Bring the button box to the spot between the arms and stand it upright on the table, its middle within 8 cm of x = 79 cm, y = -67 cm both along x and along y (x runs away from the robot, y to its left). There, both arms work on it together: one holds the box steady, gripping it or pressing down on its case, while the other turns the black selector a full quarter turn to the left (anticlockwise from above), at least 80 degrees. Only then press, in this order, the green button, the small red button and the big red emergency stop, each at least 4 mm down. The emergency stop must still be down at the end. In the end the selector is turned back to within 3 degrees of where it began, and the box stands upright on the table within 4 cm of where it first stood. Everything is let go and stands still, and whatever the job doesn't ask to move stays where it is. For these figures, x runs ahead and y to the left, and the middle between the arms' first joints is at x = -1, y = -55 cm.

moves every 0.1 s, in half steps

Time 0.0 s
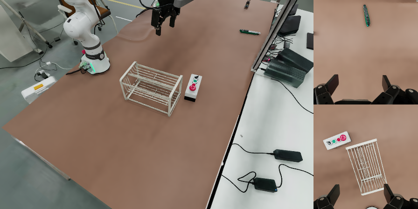C553 R508598419493600499435495424089e413542481 L645583643499600495448495415088e549543708

R515520504497510499500 L490518478497502497500
R530540509495520498500 L478534455494504492500
R535550511495520498500 L474542450493504490500
R533544510493520499500 L475538457493504490500
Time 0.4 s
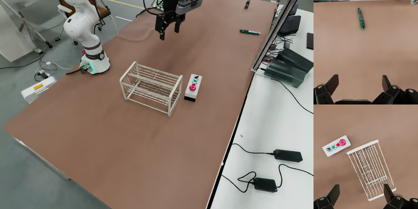C553 R514605420494600497426494434089e415543482 L641589634504600491445495416088e543542709

R530540509494524496500 L482536458493504490500
R533544512492524497500 L477544447493506490500
R533548510493522499500 L474544446493504490500
R534546509493522499500 L477540451492504491500
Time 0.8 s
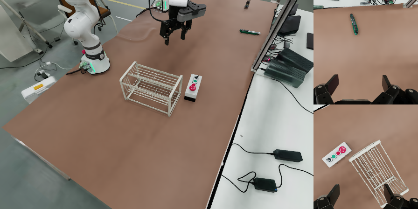C553 R521615423495600493415492448089e417543482 L636598623511598486442495419088e538541710

R534544509494522496500 L477540453492504491500
R533546510494522496500 L474542450492504491500
R531546511494522496500 L475542448493504490500
R534546509493522499500 L476540449493504490500
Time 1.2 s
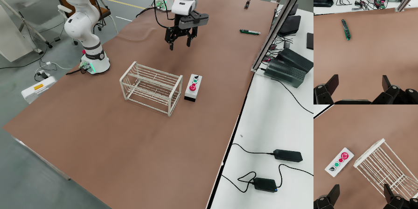C553 R527624425496599490407493463089e421545481 L631607612516597480438494422088e535540711

R534546509493524499500 L478540450493504490500
R534544509493524499500 L477540451493504490500
R534542509494522496500 L477540451493504490500
R534542509494522496500 L476540449493504490500
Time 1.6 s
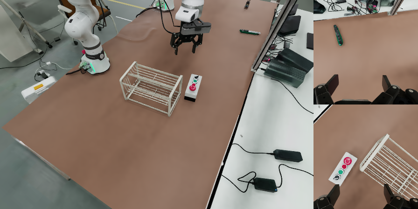C553 R534633427496599487403493479089e427547481 L626614603521595476435495424088e534540710

R534544509492522497500 L480542448493504490500
R535546511493522499500 L480542448493506490500
R535544511493522499500 L480540448491506489500
R534544507495524498500 L478540450492504491500
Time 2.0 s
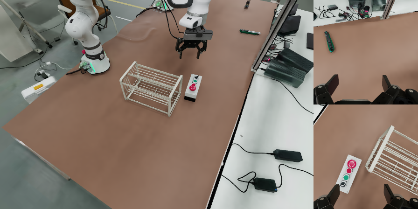C553 R541643429495598483400494496089e434551481 L621623591527591469432496427088e535541707

R534542507494524496500 L476542449493504490500
R534544509492522497500 L480540448493504490500
R534544509493522499500 L480540448492504491500
R534546509493522499500 L478540450493504490500
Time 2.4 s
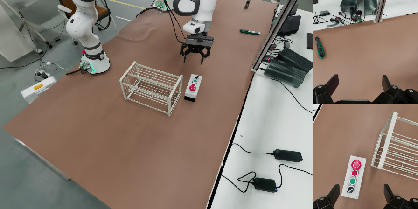C553 R548654432493598480401496515089e442556481 L615633579532587463428497430088e539542702

R535550506494522496500 L477540447493504490500
R534556507492522497500 L479538446493504490500
R529554507495520498500 L483536451492504491500
R521532504496512500500 L491522469495502493500
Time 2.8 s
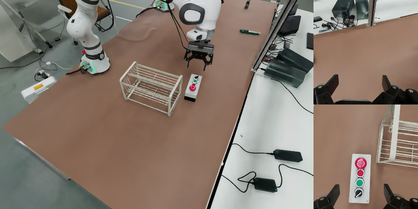C553 R554665433491597477405498530089e450563482 L610641569536583458426498433088e544545697

R513524501497506499500 L491516475496502495500
R506524499 L494512476498502494500
R504534500499504498500 L491518474496502495500
R504528500 L493518479496500495500
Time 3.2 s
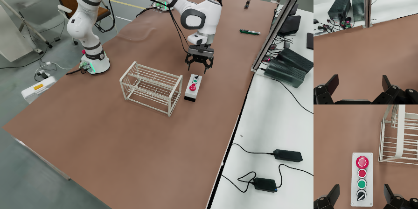C553 R556671433491597476406499533089e453566482 L608644565538581456425499434088e546547693

R503518503500502500500 L497510484
R503512503 L496506486
R504514500498504501500 L496506486499502498500
R504514500 L500508489
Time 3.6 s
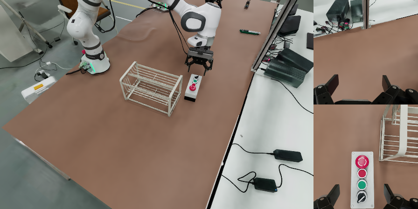C553 R556674434490597476406499534089e454567482 L607646562539580455424500435088e547548691

R505514502 L497508488497500497500
R504512500 L496508486
R504506498 L499504492
hold
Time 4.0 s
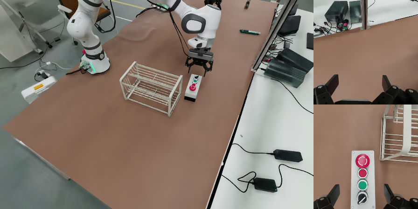C553 R557676434490597476406499535089e455568482 L607647560540579454424500435088e548548690

hold
hold
hold
R501528502
R500556504
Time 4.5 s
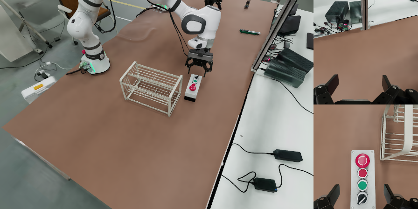C553 R557680434490596476406499535089e456569482 L607647560540579454424500435088e548549690

R502574504
R501560502
R503540501
R501522502
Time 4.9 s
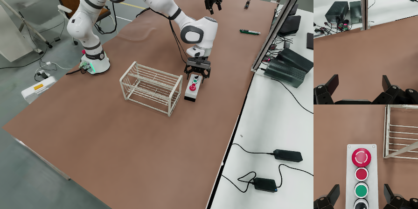C553 R557691435490596476406499535089e459574482 L607647560540579454424500435088e548549690

R501522502
R500522500
R500524500
R500520500
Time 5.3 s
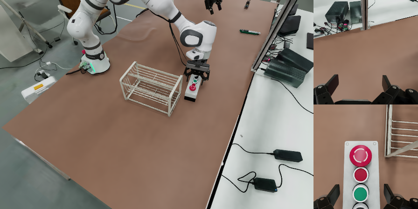C553 R557696435490596475406499535089e461576481 L607647560540579454424500435088e548549690

R500512500
R500512500
R500514500
R502514499
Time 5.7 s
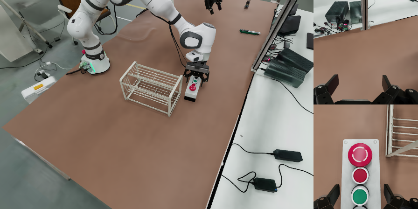C553 R557699435490596475406499535089e462577481 L607647560540579454424500435088e548549690

R502508499
hold
R500500500502502499460
R500502500502502499460
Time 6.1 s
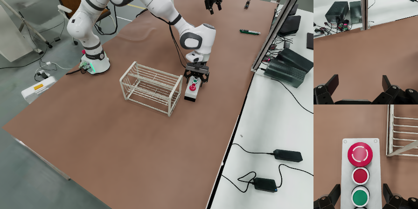C553 R557699435490596476406499535086e462578481 L607647560540579454424500435088e548549690

R500502500500500500460
R501500502500500500460
R501500502500500500460
R501500502500500500460
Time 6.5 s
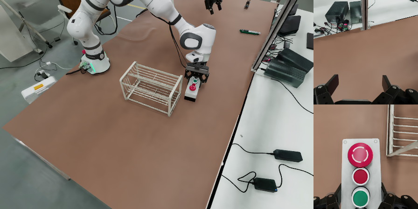C553 R557699435490597476406499535072e462577481 L607647560540579454424500435088e548549689

R501500502500500500460
R501476502500496500490 L489518481497502497500
R500452500500494500490 L479534461493504494500
R509430511500486500490 L471546447491502495500
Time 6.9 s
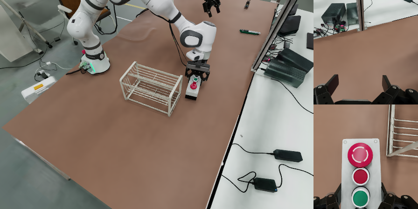C553 R558696435491597476406500533072e461576481 L604650557541577451423500436088e549550687

R519428524500478500490 L478542450491500495500
R523450527500480500490 L488526462493500494500
R530474533498478501490 L483530461493502494500
R538488538498472501490 L481536456491502495500
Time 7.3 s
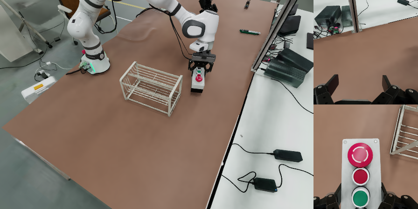C553 R563686442496597475401499514072e459573484 L599659547544573447423500437088e550556677

R539492540499476498490 L482532460492502497500
R540494537499478498490 L482532460494502496500
R543492534500472500490 L482530460493502494500
R542494536500476500490 L481532460491502495500
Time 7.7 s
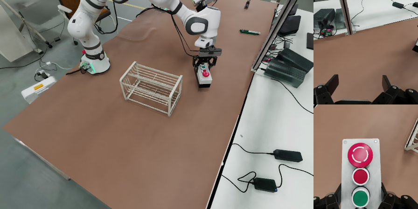C553 R572686452501597475400500495072e461575486 L595666539545569443421500438088e549562669

R540496542498478501490 L477536458491500495500
R541492539498472501490 L483534457491500495500
R540492537500476500490 L483530461494502496500
R540492537500478500490 L481534460494502496500
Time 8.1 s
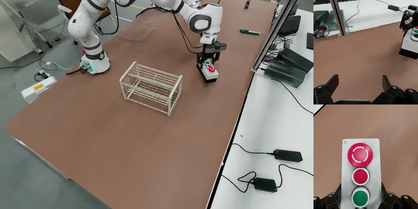C553 R580686461505597475403499477072e464580488 L590673531547564439421500439088e548569662

R543494538498472501490 L484532459491500495500
R541492539499476498490 L483532461494500496500
R539494540499478498490 L476538460494502496500
R543494538498472501490 L479534457492502497500
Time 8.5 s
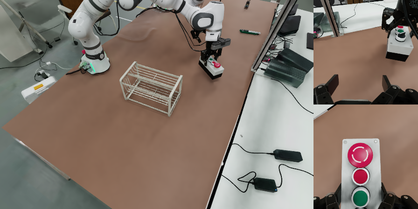C553 R588686470510597477409500458072e467585489 L586679523548560436420500440088e547576656

R542494536500476500490 L483530461492502497500
R536514532500480500490 L481534460494502496500
R532524523500482500490 L484528463494502496500
R532530523499484498490 L484530463494500496500
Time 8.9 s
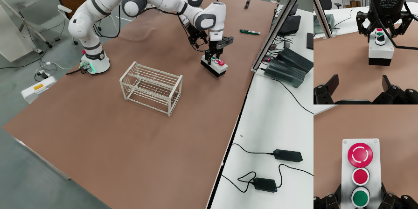C553 R595691478513597479417499445072e470593491 L583686515549555433419501441088e546584651

R522514515499490498490 L488522477
R511508504 L489514481495500498500
R503510497 L495512483
R503518497 L492520482496502500500
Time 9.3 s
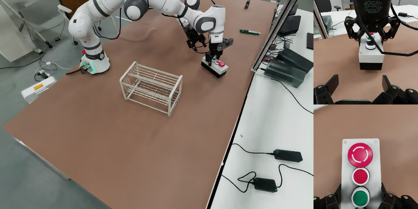C553 R597695480514597479418499442072e472597491 L580689511550553431419500441088e545589648

R506516498 L491518484
R506506498 L494510487497500499500
R505504496 L495508489
R505506496 L495512489
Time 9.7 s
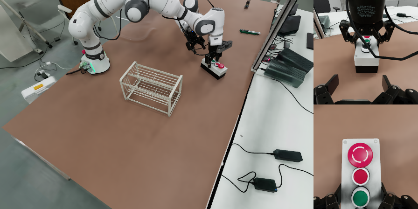C553 R597698480514597480418500442072e472599491 L579691509550551430419500442088e544592647

R506506498497498499490 L495512489497500499500
R506504498 L498510490
R504502498 L496506495
R501502497
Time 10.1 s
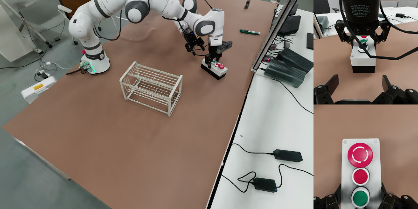C553 R597700480514597479419499442072e473600491 L578693507550550430418501442088e544595645

hold
hold
hold
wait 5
R499500498500500500517 L509506485
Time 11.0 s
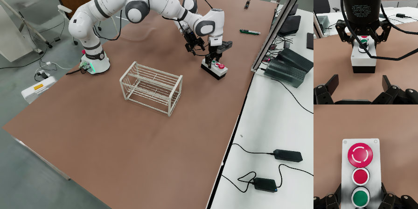C553 R598700480515597479419499442072e473600492 L578693507550550430419500442088e544596645

R499500498500500500517 L518510470
R499470498500502500517 L525514457
R501438502502504499511 L526516454
R498438505 L516508467
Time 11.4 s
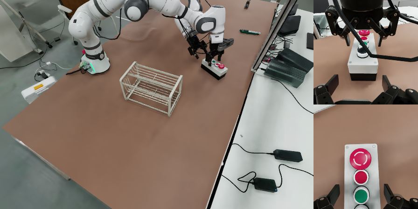C553 R598692479515596478418500443089e472598492 L583696500551550430419500442088e547606643

R489454514508518503500 L515508469
R488466518512530503500 L516508467
R495466513508520503500 L514506472
R495472513508520503489 L515512478
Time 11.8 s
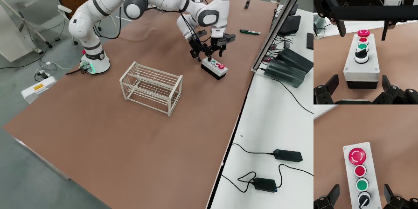C553 R596686481510598482410502457088e471596492 L587698495550551430419500442088e549617643

R489488516510530502489 L512504477
R494488511507520501491 L508500479
R496484511507522501487 L508506488
R491490515512532502486 L504500489
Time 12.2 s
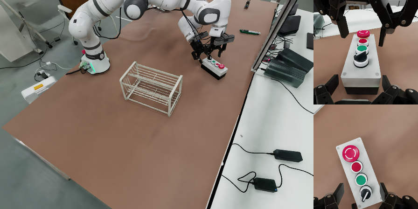C553 R595685483506599486403503476070e472597492 L589698491550550430419500442088e550624643

R490490517512534503474 L502498490
R492490517512534503485 L501504497
R494492511508520503486
R496494511507520501481 L497496497500500500460
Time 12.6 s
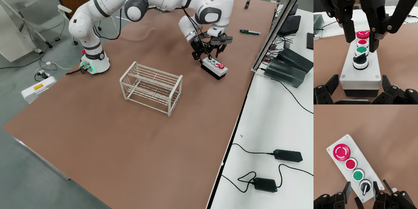C553 R593684485503600492400502497049e472599492 L589699491550550430419500442087e550626643

R493494514510528502485 L497500499500500500460
R494494511508520503485 L497500499500500500460
R494492511510520502478 L500502500500500500460
R493494514512530502485 L500502500500500500460
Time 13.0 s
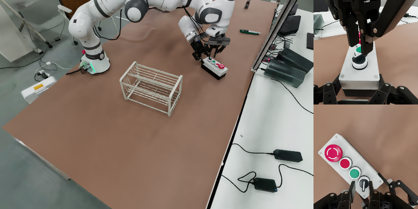C553 R592684487500600497401501516026e472599491 L589699491550551430419500442072e550626643

R492492512510520502488 L500502500500500500460
R496490506503506501500 L500502500500500500460
R498492505
R498494505
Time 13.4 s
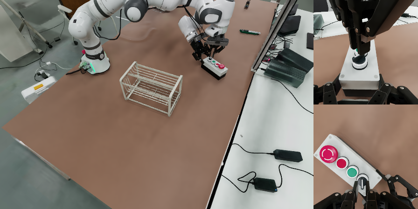C553 R592684488500600500402500522019e472599491 L589699491550550430419500442072e550627643

R499494503
R499494503
R499496503
hold
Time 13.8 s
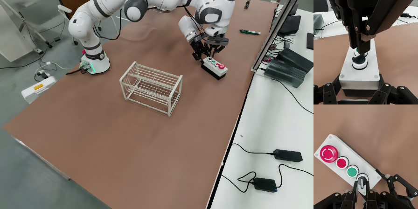C553 R591683488500600500402500522019e472599491 L589699491550550430419500442072e550627643

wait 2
R501508502
R501516502
R500522500
R502522499
R502516499
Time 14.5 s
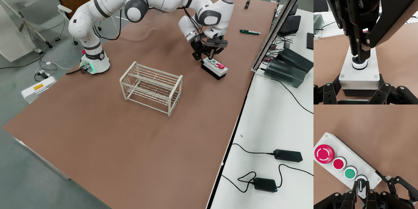C553 R591687488499600500402500522019e472599491 L589699491550550430419500442072e550627643

R504510498
R504506498500500500481
R504502498500500500481
R502502499500500500484
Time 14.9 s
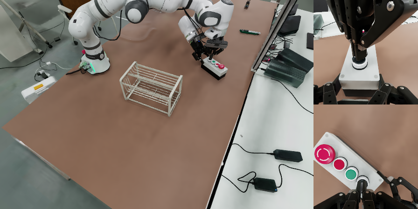C553 R592688488500600500402500522007e473601491 L589699491550550430419500442072e550627643

R498500501500500500493
R498500501500500500494
R498500501500500500494
hold
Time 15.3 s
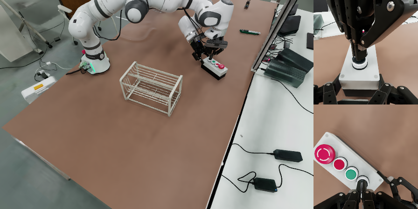C553 R592688488500600500402500522007e473600491 L589699490550550430419500442072e550627643

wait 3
R498500501501454502494
R498500501501410502494
R499500503503398501494
R499500503503398501494
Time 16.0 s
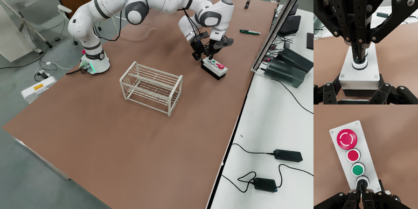C553 R592688488500600499405500468007e473601490 L589699490550550430419500442072e550627643

R501500502503400501494
R501500502501400502494
R501500502500398500494
R501500502502398499494
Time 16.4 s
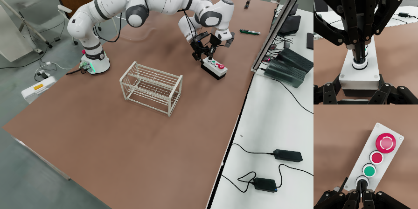C553 R592688488500600499465499406007e473603488 L589699490550550430419500442072e550627643

R501502502503444501514
R500500500503490501513
R500500500500500500512e500500500
R508498499
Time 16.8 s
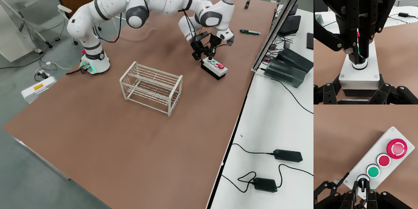C553 R591688489499600500479500402019e473603488 L589699490550550430419500442072e550627643

R505500496
R505500496
R504502498
R502500499
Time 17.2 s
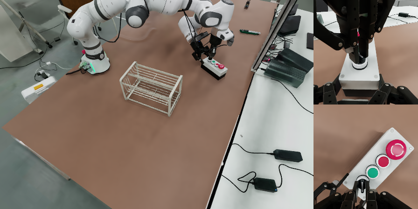C553 R591688488499600500479500402019e473602488 L589699490550550430419500442072e550627643

hold
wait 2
R500482500
R500464500
R498470501
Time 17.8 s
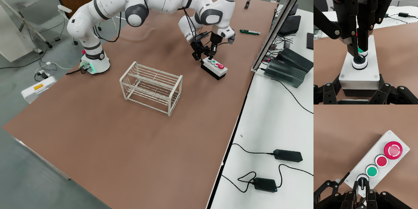C553 R592683488500600500479500402019e473601488 L589699490550550430419500442072e550627643

R498492501
R501510502
R503504501
hold
